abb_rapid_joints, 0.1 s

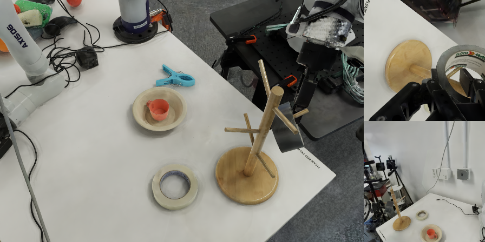R joints -18 -41 78 -164 133 155 -4, 327 283 197, 51 44 -74, 58 46 68, 35. Camera 761 551 823, -26 -50 -83, -88 47 0
MoveAbsJ [-17.6,-41.2,78.2,-163.8,132.6,154.6,-4.4], vmax, fine, tool0;
g_MoveTo 35.0;

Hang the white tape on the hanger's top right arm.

MoveAbsJ [-16.1,-40.7,77.1,-164.1,131.1,155.3,-3.3], vmax, fine, tool0;
g_MoveTo 34.6;
